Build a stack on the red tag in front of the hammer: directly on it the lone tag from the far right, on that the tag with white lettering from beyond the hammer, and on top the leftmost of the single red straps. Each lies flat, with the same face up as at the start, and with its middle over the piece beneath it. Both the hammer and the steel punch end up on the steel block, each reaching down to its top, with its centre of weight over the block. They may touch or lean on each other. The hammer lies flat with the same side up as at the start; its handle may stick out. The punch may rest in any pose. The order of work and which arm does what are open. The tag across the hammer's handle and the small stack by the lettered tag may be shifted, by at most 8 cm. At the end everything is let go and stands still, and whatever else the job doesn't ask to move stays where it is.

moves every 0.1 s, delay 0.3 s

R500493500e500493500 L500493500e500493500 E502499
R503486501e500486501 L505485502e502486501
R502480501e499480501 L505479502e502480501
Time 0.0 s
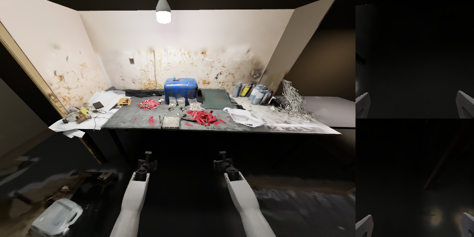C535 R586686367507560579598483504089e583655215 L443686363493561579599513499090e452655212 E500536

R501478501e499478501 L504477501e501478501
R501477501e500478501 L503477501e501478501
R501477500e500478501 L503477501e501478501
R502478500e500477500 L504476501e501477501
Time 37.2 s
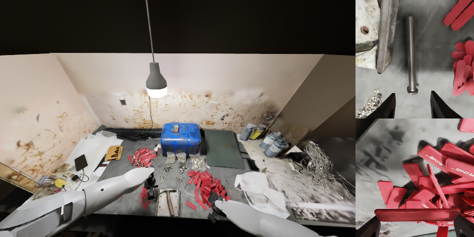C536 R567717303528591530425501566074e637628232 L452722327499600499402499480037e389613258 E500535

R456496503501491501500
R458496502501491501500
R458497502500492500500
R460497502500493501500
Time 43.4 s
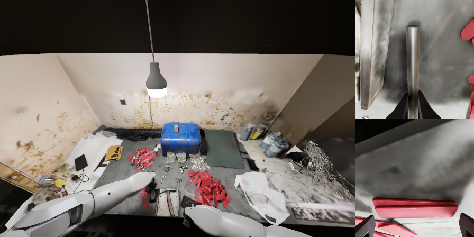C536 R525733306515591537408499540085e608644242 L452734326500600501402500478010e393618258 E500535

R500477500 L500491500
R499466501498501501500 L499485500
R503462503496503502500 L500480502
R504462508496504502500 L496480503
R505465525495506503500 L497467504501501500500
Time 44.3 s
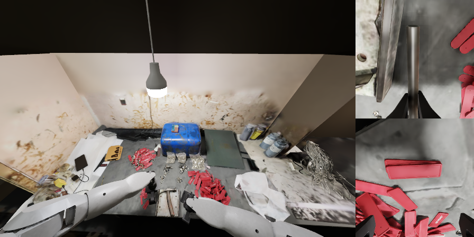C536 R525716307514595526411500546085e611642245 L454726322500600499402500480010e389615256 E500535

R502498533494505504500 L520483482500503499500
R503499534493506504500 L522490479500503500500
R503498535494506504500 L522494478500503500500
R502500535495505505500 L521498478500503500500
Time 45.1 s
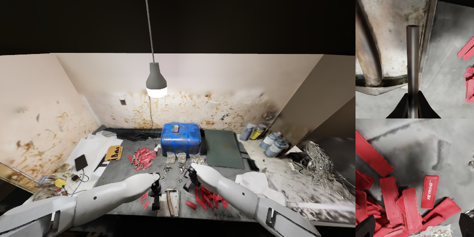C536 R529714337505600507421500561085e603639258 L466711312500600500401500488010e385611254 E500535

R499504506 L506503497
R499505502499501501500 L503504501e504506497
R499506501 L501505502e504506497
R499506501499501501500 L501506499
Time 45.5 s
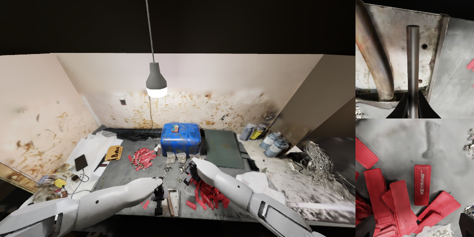C536 R530718343502600502423500564085e598639262 L471713307501600500400501490010e386613254 E500535

R498506500 L501505501
R498506500499501501500 L502504502501501500500
R499504500 L502503502
hold
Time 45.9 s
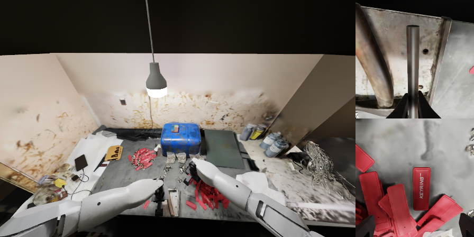C536 R530720343501600502424500565085e597639262 L471716307500600500400500491010e388615253 E500535

L501499501
L501497502
L501497502
L501498502
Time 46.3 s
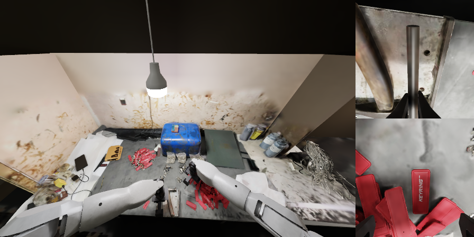C536 R530722344501600501425500566085e596639262 L471717307500600501400500491010e388616253 E500535

L500498502
L501498501
L500498501
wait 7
R495508500499499500494 L500504496500501500500
R490516500499498500494 L500509494
R491513500499499500488 L500508494
R494510499500499500488 L501511494
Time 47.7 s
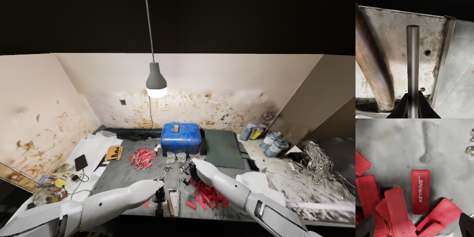C536 R529722344500600501425500566084e595639262 L471717307500600501400500492010e389616253 E500535

R498511501500500500488 L501513497
R502513500500500499488 L501513499
R503509501500500499488 L500510498
R501505501500500500488 L500508498
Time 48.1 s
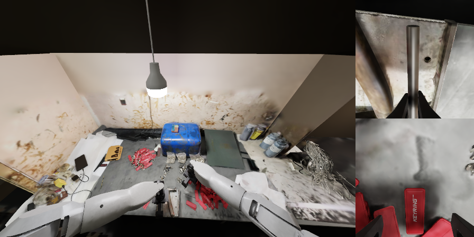C536 R526728343499600499424500565067e591640262 L471721306500600501400500493010e389617253 E500535

R499505501500500500488 L500507499
R500506500500500500488 L501507499
R500504500500499499490 L501505498
R501504501501499499495 L500505498
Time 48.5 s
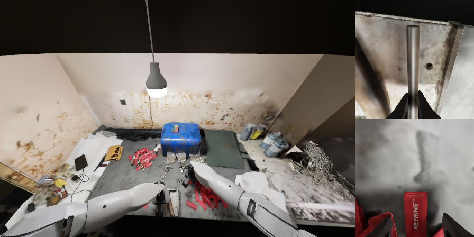C536 R527732343499600499425500566046e589641263 L471725306500600501400500493010e391619253 E500535

R500505501 L500506498
R500503500 L500504499
L500502498
hold
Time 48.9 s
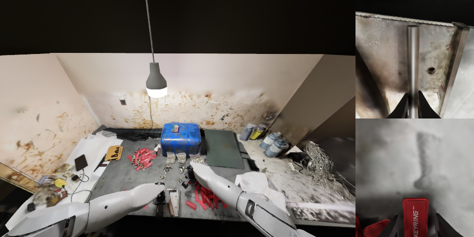C536 R527734343499600499424500565036e588641263 L471727306500600501400500493010e392620253 E500535

R501499501
L501500498
L501500498
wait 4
R501499500500500500495 L500499499499500500514
R501499500500500500495 L500499499499500500511
R500499501500500500493 L500498500500500500507
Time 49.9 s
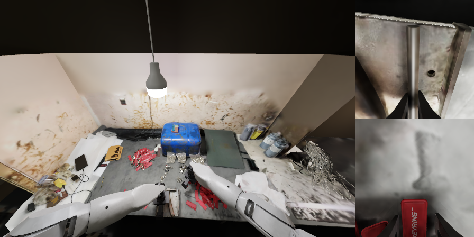C536 R527735343499600500424500565036e588641263 L471728306500600501400500493010e392620253 E500535

R499498501500500500493 L499498501
R499499501500500501493 L499498501
R498499501500501501493 L499498501
R498499501501501501493 L499498501
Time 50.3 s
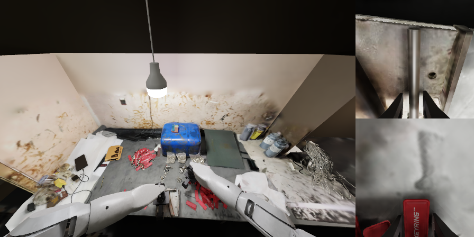C536 R527735343500600499424501565027e588641263 L472728305500600501400500493021e392620253 E500535

R498499502501501501493 L499498501
R498498502501500501495
R499498501500500501507
hold
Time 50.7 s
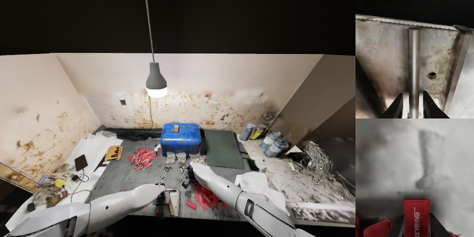C536 R527735343500600499424500565024e588641263 L472728305500600501400500493021e392620253 E500535

hold
hold
hold
R499498499500500500504 L500488500
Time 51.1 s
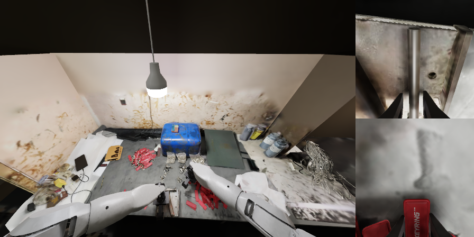C536 R527735343500600499424500565024e588641263 L472728305500600501400500493021e392620253 E500535

R497497498 L500477500
R496497497 L496468501499501499500
R496497495 L484464508500502500500
R496498494 L480465511
R497499493 L471478511501502501500
R497499493 L465490508500504500500
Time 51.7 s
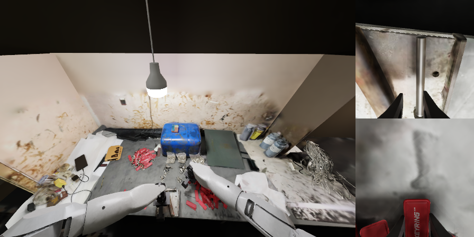C536 R526735344499600500424499565024e588641263 L473721303502600499400502495021e389618252 E500535

R497498492 L461494509500504501500
R498491494 L457497510501503502500
R500484496 L459497510501503501500
R501480498 L460498509500503501500
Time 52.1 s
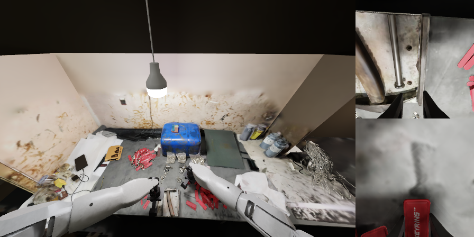C536 R525735342499600500424499565024e588641262 L463713307502600499400502499021e383611251 E500535

R505477499500503499500 L458499509500503501500
R505474499499507499500 L458498511500503501500
R504472499499508500500 L459498510500503501500
R502475495499509500500 L459498510500503501500
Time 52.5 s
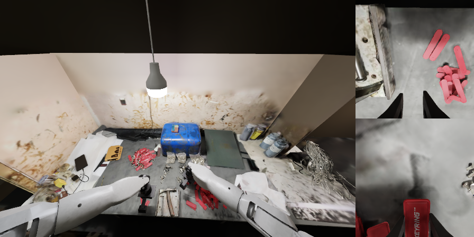C536 R523730341499600500424499565024e590641261 L448713310502600500400502504021e377605248 E500535

R502479490499511499500 L459498509501503501500
R502481488499512499500 L459498509500503501500
R501485483498511500500 L459498509500503501500
R500487480498511500500 L459498510500502501500
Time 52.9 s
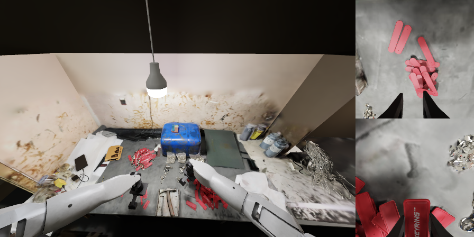C536 R523719341499600501433499574024e593641260 L434713314502600500400502509021e373600245 E500535

R501490478498511500500 L460497510500502501500
R501494475499511499500 L459497509500503502500e493484501
R501497474499512499500 L459497510501503502500e494484502
R501498474498512499500 L460495513501503501500
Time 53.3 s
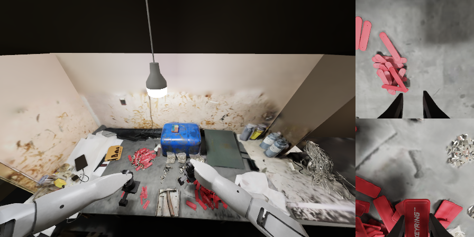C536 R523714336499600501446499584024e595643256 L420713317502600500401502513021e370596243 E500535

R500499474498512500500e510501487 L461500515501503501500
R500498474499512500500e511501488 L462509512501503501500
R502498477499511500500 L468513507500503501500
R500498472498513500500 L481519503
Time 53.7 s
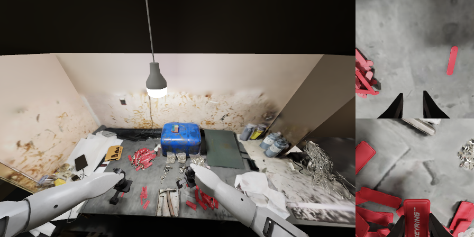C536 R522713327499600501462499592024e597645250 L405714320501600500402501518021e368592243 E500535

R499500466498516500500 L496524502
R498501462498516500500 L507517502
R498502463498515500500 L508508498
R499501474498510500500 L503501498
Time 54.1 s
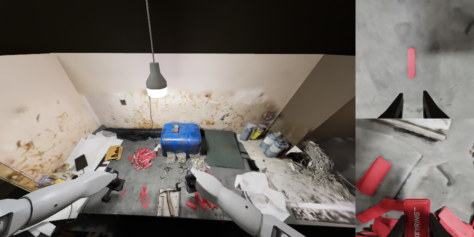C536 R521712319499600501480498598024e600646245 L391719323499600500402499520021e368592244 E500535

R500503481498509500500e489509473
R501506484498509500500e484511470
R496506484499509501500
R490508476497506502500
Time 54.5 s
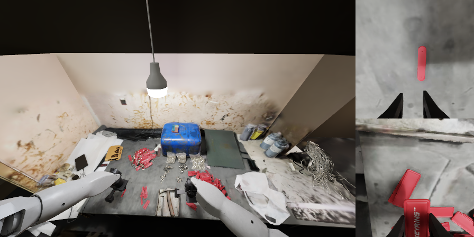C536 R521714308500600500498500600024e600649235 L395722324500600500402500521021e371595247 E500535

R494503484498504501500e483507477
R498502494e479507479
R496503497499502501500
R493507491497502502500
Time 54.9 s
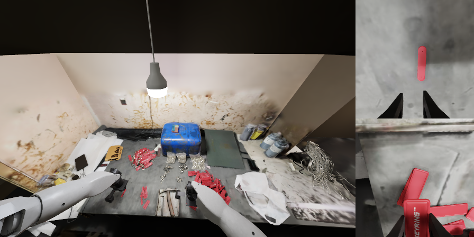C536 R522716304501600501509499600024e596652226 L395722324500600500402500521021e371595247 E500535

R497507495498502501500e480504484
R498506496498502501500e475505481
R495505492
R492503489497500501500
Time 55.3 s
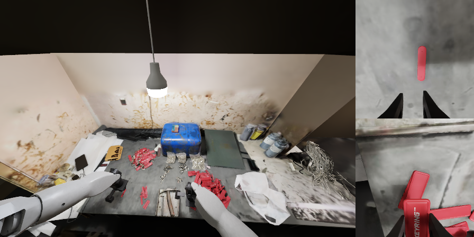C536 R521718305500600502512498599024e590655221 L395722324500600500402500522021e371595247 E500535

R497499495e494500495
R500498497e495500496
R499497498
R499499496
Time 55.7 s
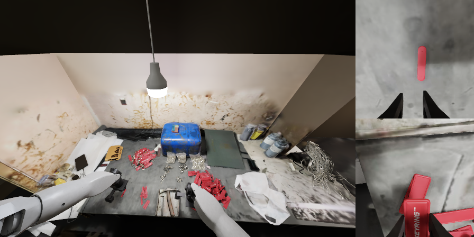C536 R521720304500600501514499599024e584656216 L395722324500600500402500522021e371595247 E500535

R500499498
hold
hold
hold
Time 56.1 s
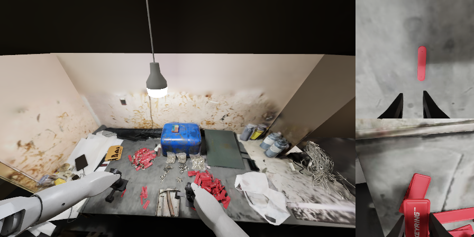C536 R521720304500600500514500599024e583656216 L395722324500600500402500522021e371595247 E500535

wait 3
R500507500 L494509496500501500505
R501514499 L488516493500502500505
R501514498e481502485 L487518491
R501514497e477502484 L495517493
